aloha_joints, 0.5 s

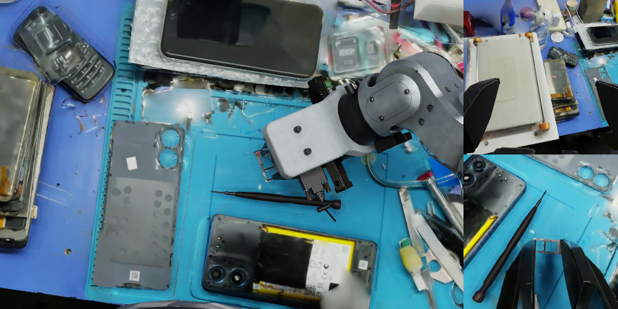R joints -63 -50 72 18 25 -13 63, 219 -55 29, -29 62 -73, 91 41 -2, 19. L joints 61 56 110 -32 -83 63 -47, 150 288 272, 77 -27 -58, -32 -95 2, 82. Camera 147 -5 860, 9 -1 -100, 2 -100 1
[1.057, 0.979, 1.916, -0.552, -1.455, 1.099, -0.816, 1.00, -1.100, -0.870, 1.248, 0.309, 0.441, -0.235, 1.099, 0.24]

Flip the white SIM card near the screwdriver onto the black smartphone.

[1.057, 0.979, 1.916, -0.552, -1.455, 1.099, -0.816, 1.00, -1.097, -0.873, 1.238, 0.309, 0.451, -0.252, 1.095, 0.23]
